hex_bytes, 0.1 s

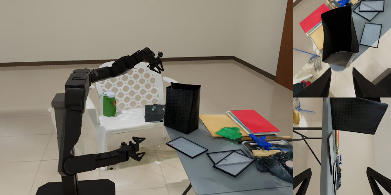R -19 898 1580, 77 0 63, 0 -100 0, 99. L 101 523 1974, 65 73 -22, -51 21 -83, 38. Base. Camera 958, 0 34 94, 100 0 0

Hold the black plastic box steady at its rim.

80080080080080080002D8008008008008008009E383E808800
